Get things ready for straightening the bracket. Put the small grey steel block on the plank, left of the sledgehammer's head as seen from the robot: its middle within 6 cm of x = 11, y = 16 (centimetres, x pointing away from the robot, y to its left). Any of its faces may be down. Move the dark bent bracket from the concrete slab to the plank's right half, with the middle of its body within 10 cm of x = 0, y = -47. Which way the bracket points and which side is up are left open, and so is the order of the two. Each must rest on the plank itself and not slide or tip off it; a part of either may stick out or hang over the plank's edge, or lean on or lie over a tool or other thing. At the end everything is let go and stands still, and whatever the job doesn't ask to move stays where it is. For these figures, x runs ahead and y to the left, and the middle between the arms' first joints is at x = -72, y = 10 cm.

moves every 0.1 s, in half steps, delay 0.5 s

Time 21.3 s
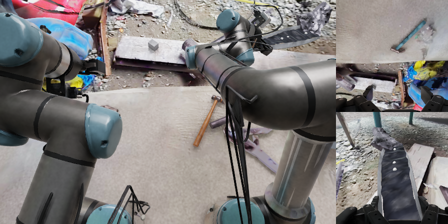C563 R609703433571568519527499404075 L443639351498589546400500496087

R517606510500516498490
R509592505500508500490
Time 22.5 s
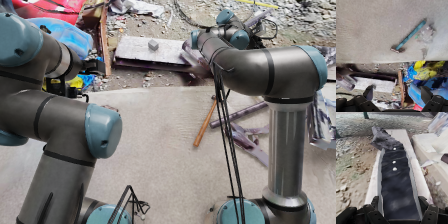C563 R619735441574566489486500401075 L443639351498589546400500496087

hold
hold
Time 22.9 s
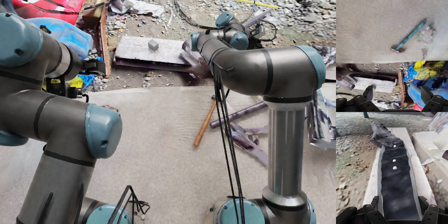C563 R619736441574566489486500401075 L443639351498589546400500496087

R500498500500500500513
R500498500500500500513
R498498502500500500513
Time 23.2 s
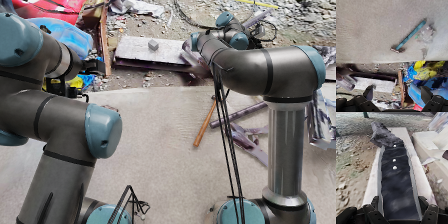C563 R620736441574566489486500401075 L443639351498589546400500496087

hold
hold
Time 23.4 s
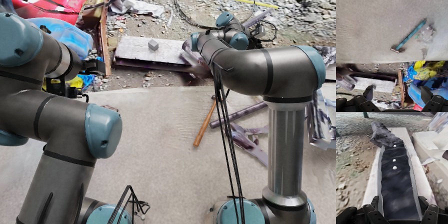C563 R620736441575566489486500401075 L443639351498589546400500496087

hold
hold
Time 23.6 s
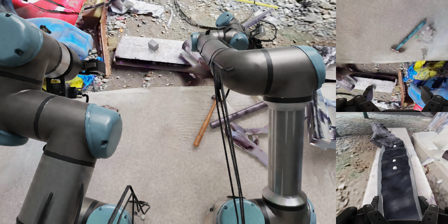C563 R620736441575566489486500401088 L443639351498589546400500496087

hold
hold
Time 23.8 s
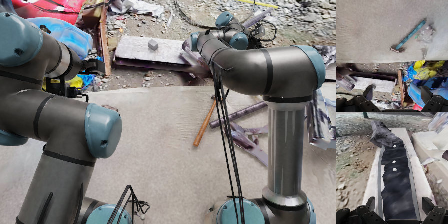C563 R620736441575566489486500401087 L443639351498589546400500496087

hold
R500488500
R500478500500500502500
R500450498501500504500
R500424500501500508500
R502392500503500510500
R502368498502500512500
R502364498502500512500
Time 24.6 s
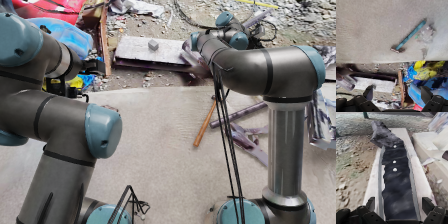C563 R619736441575566489486499401087 L443639351498589546400500496087

R502366498502500512500
R502390498503500510500
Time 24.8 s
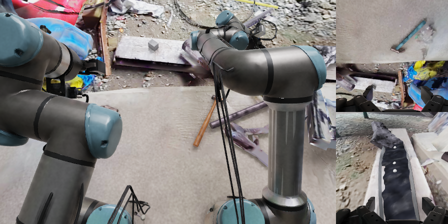C563 R619731441574567489486500401087 L443639351498589546400500496087

R502412498501500508500
R502440498
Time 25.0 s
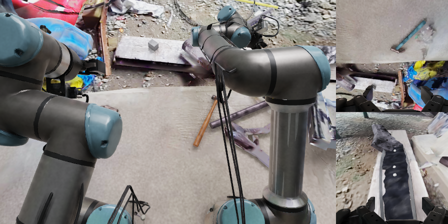C563 R619726441572568489486500401087 L443639351498589546400500496087

R502462498
R502478498
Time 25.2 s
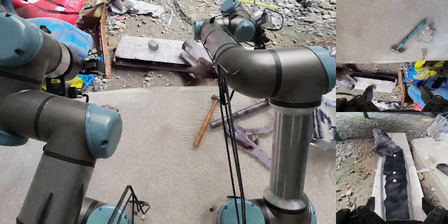C563 R619718441570570490486500401087 L443639351498589546400500496087

R502488498
R502494500
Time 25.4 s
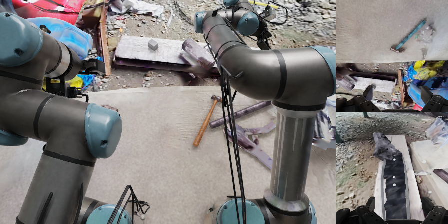C563 R619712441569572490486500401087 L443639351498589546400500496087

hold
hold
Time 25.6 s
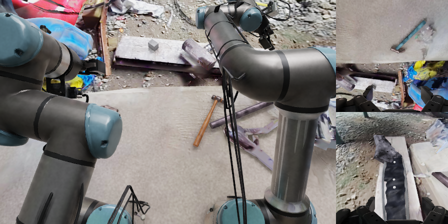C563 R619709441568573490486500401087 L443639351498589546400500496087

hold
hold
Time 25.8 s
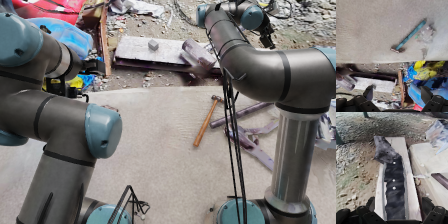C563 R619707441568573490486499401087 L443639351498589546400500496087

R502504500
R502504500
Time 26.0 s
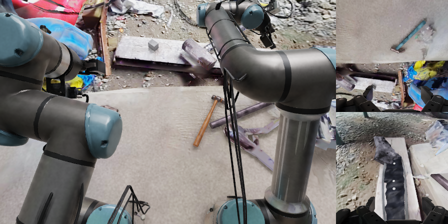C563 R619707441568573490486499401087 L443639351498589546400500496087

hold
hold
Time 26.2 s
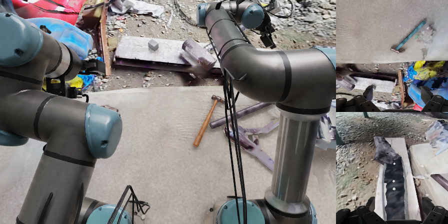C563 R619707441568573490486499401087 L443639351498589546400500496087

R500504500
R500504498
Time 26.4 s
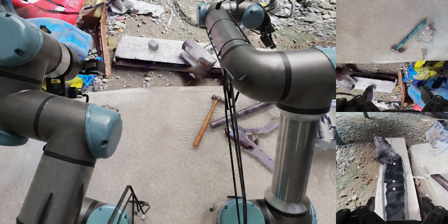C563 R619706441568573490486499401087 L443639351498589546400500496087

R500504498
hold
